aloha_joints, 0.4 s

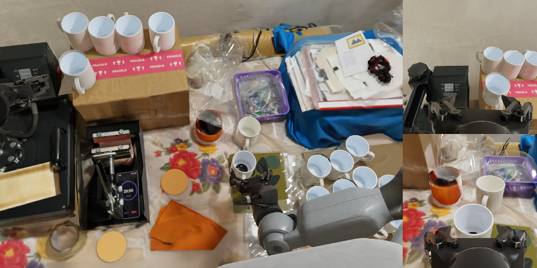R joints 2 37 -95 120 82 26 67, 430 -184 82, 79 2 -62, 2 -100 1, 89. L joints 97 25 -70 -107 -127 32 -33, 604 332 463, 77 -4 -64, -6 -100 0, 89. Camera 110 17 1087, 42 -7 -91, -18 -98 0
[1.687, 0.434, -1.219, -1.860, -2.222, 0.566, -0.576, 0.99, 0.033, 0.646, -1.658, 2.091, 1.431, 0.455, 1.175, 0.99]

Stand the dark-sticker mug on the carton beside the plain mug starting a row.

[1.687, 0.434, -1.219, -1.860, -2.222, 0.566, -0.576, 1.00, 0.028, 0.676, -1.642, 2.022, 1.470, 0.455, 1.127, 1.00]
